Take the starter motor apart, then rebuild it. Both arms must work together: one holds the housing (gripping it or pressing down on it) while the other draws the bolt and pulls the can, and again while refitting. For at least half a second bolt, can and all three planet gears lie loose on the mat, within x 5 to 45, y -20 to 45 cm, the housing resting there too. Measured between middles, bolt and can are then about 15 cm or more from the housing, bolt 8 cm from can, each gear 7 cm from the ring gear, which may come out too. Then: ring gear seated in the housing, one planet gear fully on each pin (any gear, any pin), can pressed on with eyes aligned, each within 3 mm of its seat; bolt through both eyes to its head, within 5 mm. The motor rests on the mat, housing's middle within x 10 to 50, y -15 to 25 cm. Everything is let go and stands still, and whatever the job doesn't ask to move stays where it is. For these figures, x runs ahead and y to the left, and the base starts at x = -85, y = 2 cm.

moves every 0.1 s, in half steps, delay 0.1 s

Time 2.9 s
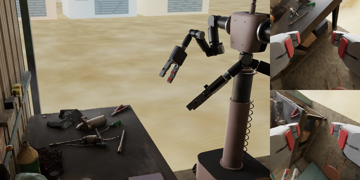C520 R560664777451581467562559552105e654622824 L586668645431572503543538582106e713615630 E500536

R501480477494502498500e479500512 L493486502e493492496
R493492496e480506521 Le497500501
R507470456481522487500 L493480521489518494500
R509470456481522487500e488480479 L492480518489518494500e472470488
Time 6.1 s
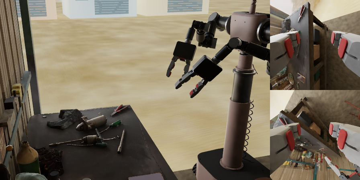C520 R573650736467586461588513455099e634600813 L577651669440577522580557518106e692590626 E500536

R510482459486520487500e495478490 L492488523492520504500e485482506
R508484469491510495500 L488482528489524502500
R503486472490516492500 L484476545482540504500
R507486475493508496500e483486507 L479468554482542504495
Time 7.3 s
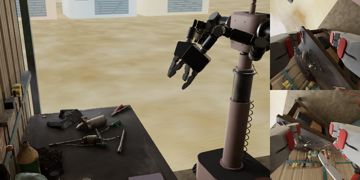C520 R574647729468585458580501440101e627595816 L570642691454582534566557452101e674573644 E500536

hold
hold
hold
hold
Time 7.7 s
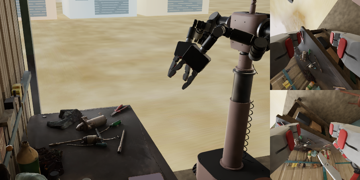C520 R575647728469585458580501441101e627594816 L570642691454582534566557452101e674573644 E500536

hold
hold
B505502498
B509504497
B514506496
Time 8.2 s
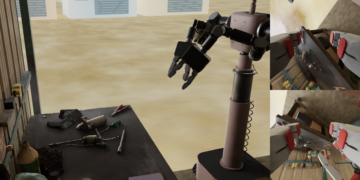C520 R575647728469585458580501441101e626594816 L570642690454582534566557452101e674573643 E500536

B517507497
B518507496
B518507496
B517507496
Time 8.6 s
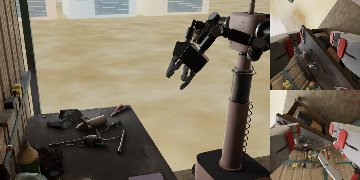C520 R571647726468585458580501440101e623594814 L566641688454582534566557451101e670573641 E500536

B517508496
B517508496
B517508496
B518508496
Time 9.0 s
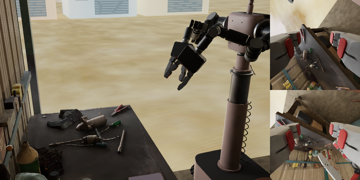C520 R567647724468585459580501439101e620594811 L562641686454582535565557451101e665573638 E500536

B518507496
B518507496
B518507496
B517508496
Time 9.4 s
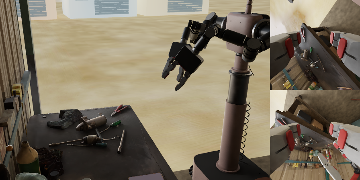C520 R563647722468585459579501439101e617594809 L558641684454582535565557450101e661573635 E500536

B517508496
B517508496
B518507496
B518507495
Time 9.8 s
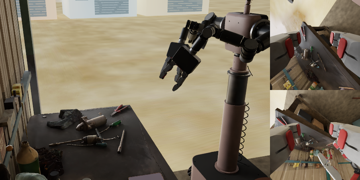C520 R560647720467585459579501438101e614594807 L554641682455582535565557450101e657573633 E500536

B518507496
B517508496
B517508496
B517508496
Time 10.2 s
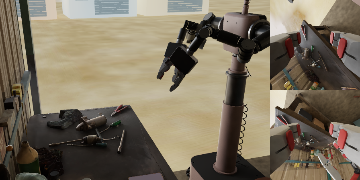C520 R555647718467585460578501438101e610594804 L549642680455582536564557449101e651573630 E500536

B518507496
B518507496
B518507496
B517508496
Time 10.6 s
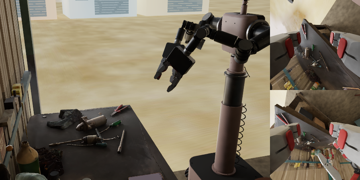C520 R551647716467585460578501437101e607594802 L545641679455582536564557449101e647573627 E500536

B517508496
B517508496
B518508495
B518507495
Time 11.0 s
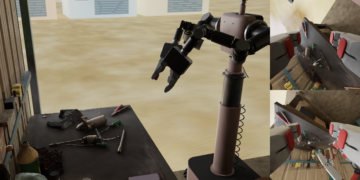C520 R547647714466585460577501436101e604594799 L541641677456582536564557448101e642573624 E500536

B518507496
B518507496
B517508496
B517508496
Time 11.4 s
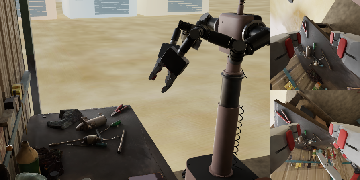C520 R542647712466585460577501436101e600594797 L535641675456582537563557448101e637573621 E500536

B517508496
B517508496
B518507496
B518507496
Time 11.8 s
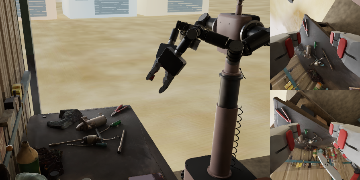C520 R538647710466585461576501435101e596594794 L531641673456582537563557447101e632573619 E500536

B518507496
B517508496
B517508496
B517508496
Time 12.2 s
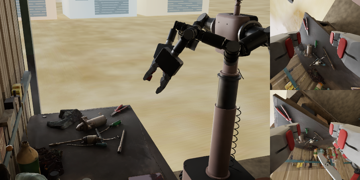C520 R534647708465585461576501435101e593594792 L527641671456582537562557447101e627573616 E500536

B518508496
B518507496
B518507496
B517507496
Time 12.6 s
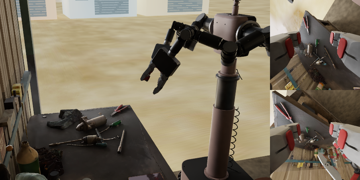C520 R530647706465585461575501434101e589594790 L522641669457582538562557446101e622573613 E500536

B517508496
B517508495
B517508495
B518508496
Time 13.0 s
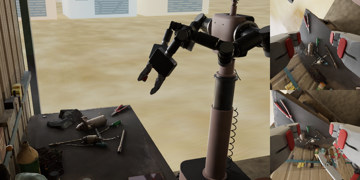C520 R526647705465585461575501433101e586594788 L518641667457582538561557446101e618573611 E500536

B518508496
B518508496
B518507496
B517507496
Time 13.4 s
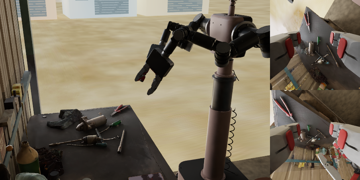C520 R522647703465585462574501433101e583594785 L514641666457582538561557445101e613573609 E500536

B517507496
B517508496
B517508496
B517508496
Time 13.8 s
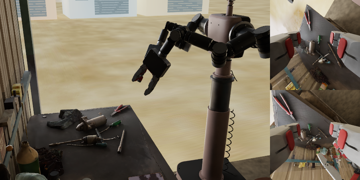C520 R517647701464585462574501432101e579594783 L509641664458582539561557445101e607573606 E500536

B518508496
B518508496
B518507496
B517507496
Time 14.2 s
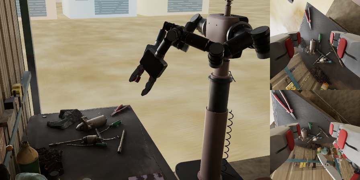C520 R513647699464585462573501432101e575594781 L504641662458582539560557444101e602573604 E500536

B517507496
B517508496
B517508496
B518508496
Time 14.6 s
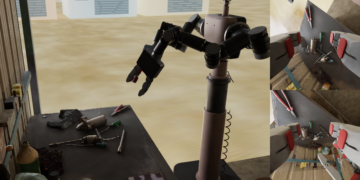C520 R510647698464585462573501431101e572594779 L500641661458582539560557444101e598573602 E500536

B518508496
B518508495
B517508496
B517507496
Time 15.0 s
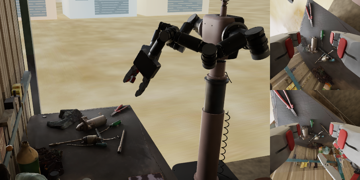C520 R505647696463585463572501431101e568594777 L496641659459582540559557443101e593573599 E500536

B517507496
B517507496
B518508496
B518508496
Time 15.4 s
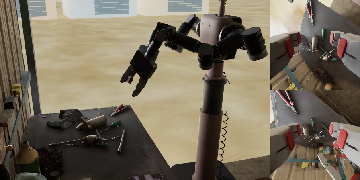C520 R501647695463585463571501430101e565594775 L491641658459582540559557443101e588573597 E500536

B518508496
B517508496
B517508495
B517507496
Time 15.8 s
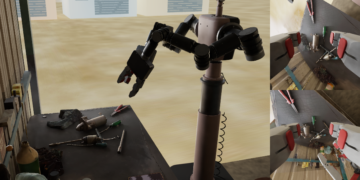C520 R496647693463585463571501429101e560594772 L486641656459582540558557443101e582573594 E500536

B517507496
B518507496
B518508496
B518508496
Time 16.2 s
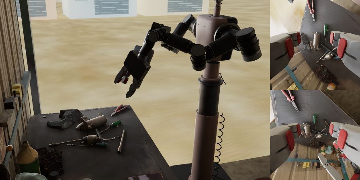C520 R492647691462585464570501429101e557594770 L481641655460582541558557442101e577573592 E500536

B517508496
B517508496
B517508496
B517508496
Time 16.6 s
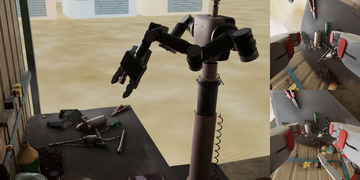C520 R488647690462585464570501428101e553594768 L477641653460582541557557442101e572573590 E500536

B518508496
B518507496
B518507495
B517507496
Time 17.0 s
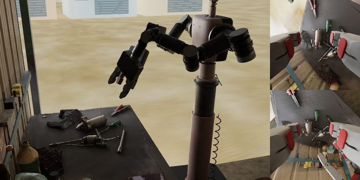C520 R483647688462585464569501428101e549594766 L472641652460582541557557441101e567573588 E500536

B517508496
B517508496
B517508496
B517508496
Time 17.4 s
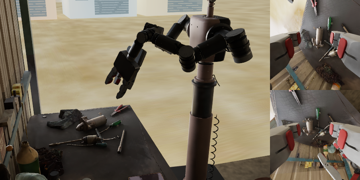C520 R479647687462585465569501427101e546594764 L468641651460582542557557441101e562573586 E500536

B517508495
B517508495
B518508496
B518507496
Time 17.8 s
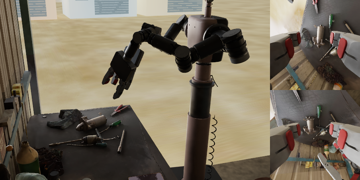C520 R475647685461585465568501427101e542594762 L463641649461582542556557440101e557573584 E500536

B518507496
B518507496
B517508496
B517508496
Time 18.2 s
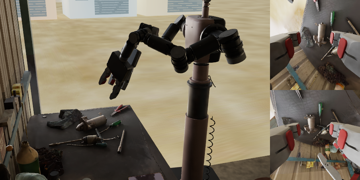C520 R470647684461585465567501426101e538594760 L458641648461582542556557440101e551573582 E500536

B517508496
B517508496
B518508496
B517508495
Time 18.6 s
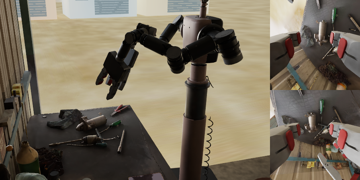C520 R466647683461585465567501426101e535594759 L454641647461582542555557439101e547573580 E500536

B517508495
B517508495
B517508496
B517508496
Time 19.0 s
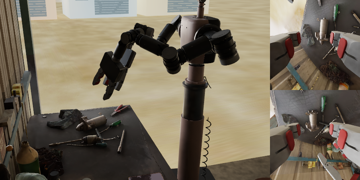C520 R461647681461585466566501425101e531594757 L449641645462582543555557439101e541573578 E500536

B518508496
B518507496
B518507496
B517507496
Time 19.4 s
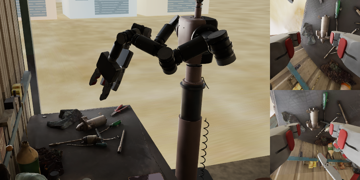C520 R457647680460585466566501424101e527594755 L444641644462582543554557438101e536573576 E500536

B517508496
B517508496
B517508496
B517508496
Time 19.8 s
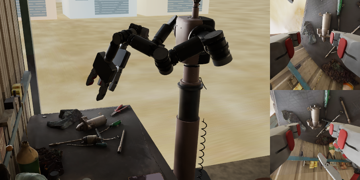C520 R453647679460585466565501424101e523594753 L440641643463582543554557438101e531573574 E500536

B517508496
B517508496
B518508496
B518508496
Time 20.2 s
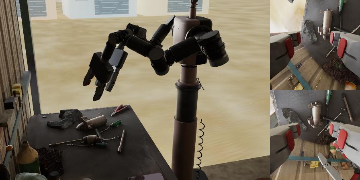C520 R448647678460585467564501424101e519594751 L435641642463582544553557438101e526573572 E500536

B513506497
B508504498
hold
hold
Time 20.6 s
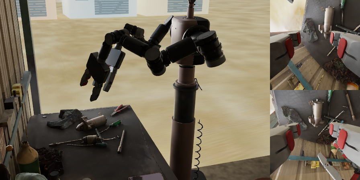C520 R445647677460585467564501423101e516594750 L431641641463582544553557437101e522573571 E500536

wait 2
R500514500e500514500 L500514500e500512504
R500528500e500528500 L500528500e500526504
R502534500e496536500 L500532502e498530502
R500536500e498540500 L500536500e498534502
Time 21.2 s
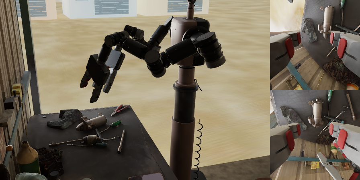C520 R445650676459585467564500423101e517597750 L431645641463582544553557437101e522576571 E500536

R500534502e494540497 L502534500e498534500
R500536500e494542499 L500536500e498536500
R500536500e496538500 L498534500e498534502
R500536500e498538500 L500534500e500534502
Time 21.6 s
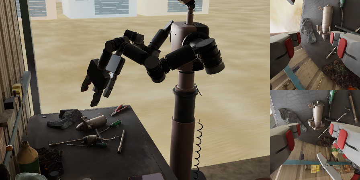C520 R445658677459585467564500423101e516604750 L432652642463582544552557437101e521583571 E500536

R500534500e496536498 L502534500e498534500
R498536500e496540498 L500536500e498536500
R500532500e494540497 L500534502e498532500
R500534500e494542497 L498536500e498536500
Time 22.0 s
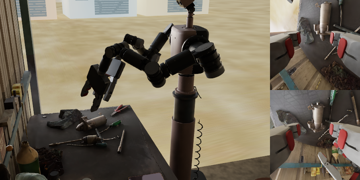C520 R445664677459585467564500423101e517611750 L431659641463582544553557437101e522590571 E500536

R500536500e496540500 L500536498e498536500
R500536500e496538500 L500536500e498536500
R500534500e494538497 L500534502e498534500
R498536500e494542497 L500536500e498536500
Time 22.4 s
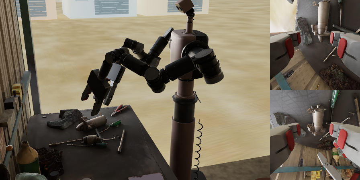C520 R445671677459585467564500423101e517618750 L431666641463582544553557437101e522597571 E500536

R500536500e496540498 L500536498e498536500
R500534500e498538500 L500534498e500534502
R502532500e496536498 L502534500e498532500
R500524500e496528498 L500524500e498522502
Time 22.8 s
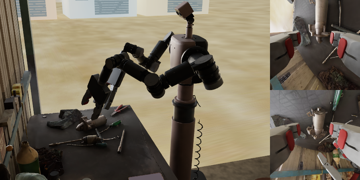C520 R445678677459585467564500423101e517624750 L431672641463582544553557437101e521603571 E500536

R500510500e494516497 L500510500e498510502
R498508498e496512500 L498506500e498508502
R500506500e496508500 L500504500e498504502
R500506500e496510500 L500506500e498504502
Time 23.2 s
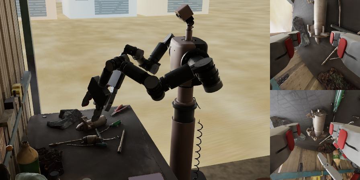C520 R445681677459585467564501423101e517627750 L431675642463582544553557437101e521607571 E500536

R500504500e496508498 L500506500e498504500
R500504500e496510498 L500506500e498506500
R500506500e494512497 L500506500e498506500
R500506500e494512499 L500506500e498506500
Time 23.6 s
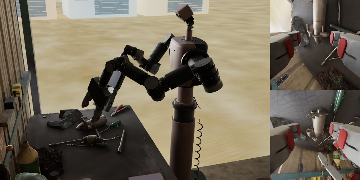C520 R445682677459585467564500423101e517628750 L431676641464582544553557437101e522607571 E500536

R500506500e494512499 L500506500e498506500
R498508500e498512500 L500508500e498508500
R500506500e498508500 L500506500e500506502
R500506500e498508500 L500506500e500504502
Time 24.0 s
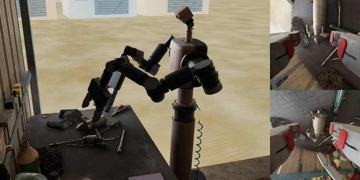C520 R445683677459585467564501423101e516630750 L432677642464582544553557437101e521609571 E500536

R500506500e498508498 L500504500e498504500
R500504500e496508498 L500506500e498506500
R500504500e496508500 L500506500e498506500
R500504500e496508500 L502504500e498504500
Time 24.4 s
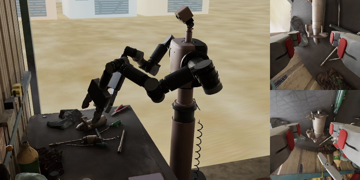C520 R445684677459585467564501423101e517630750 L432678641464582544553557437101e521609571 E500536

Re496508498 Le498502500
Re494506497 Le498500500
Re494506499 Le498500500
Re494506497 Le498502502
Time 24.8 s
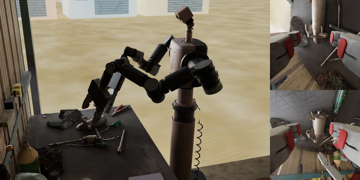C520 R445684677459585467564500423101e517630750 L432679642464582544553557437101e522610571 E500536

hold
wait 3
R499512494 L504510504500498500475
R499522488 L507520509500496500475
R500534482498498500496 L509528513500496498460
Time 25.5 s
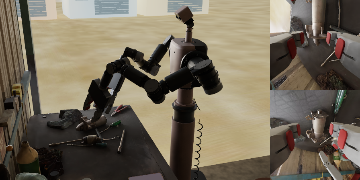C520 R444686676459585467564501423101e517631750 L432680643463582544554557438076e522611571 E500536

R498544476e497510516 L509532513500494498462
R498542482498498500500e493506515 L501536516500496500490e504534518
R495534488 L494538518500500500494e502528526
R493534487 L492534519500500500494
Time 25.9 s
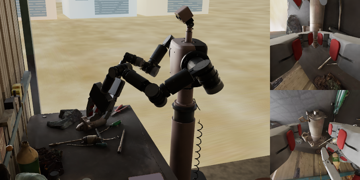C520 R444693671460584465565499424094e517632752 L433686645462582543556557440025e523617573 E500536

R491534487 L489532515500500500489
R489530487 L489526513500502500493
R489526487 L491522511500500500494
R491524489 L493516509
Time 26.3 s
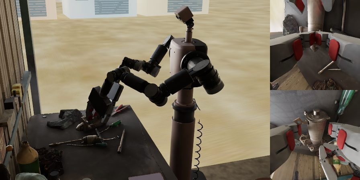C520 R442699669459584465565500424094e518633751 L431693648462582543555557439011e522618577 E500536

R491524491 L495512508
R494514495 L498508504
hold
hold
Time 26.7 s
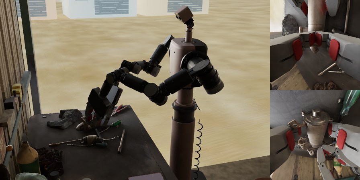C520 R440704667460585465565499424094e518632749 L429695649462582543556557440011e522618579 E500536

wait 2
R498500498500498502500
R497498494502496502500 L500504502
R498498496502498502486 L500504502
R498498498500500502486 L498504502
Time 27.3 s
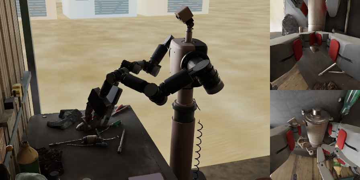C520 R440704666459584465566500425087e518631749 L429695650462582543556557440011e522618579 E500536

R498500498500500500481 L498504502
R498502498500500500484
R498502498500500500493 L500504500
R498500498500500500486 L498504502
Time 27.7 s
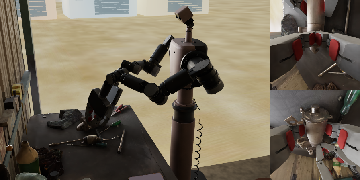C520 R440704666459584465566501425057e518631748 L429696650462582543556557440011e522618580 E500536

L498504502
R498500498500500500512
R504500502500498500505e495504512
R509500509500500500505e496512518
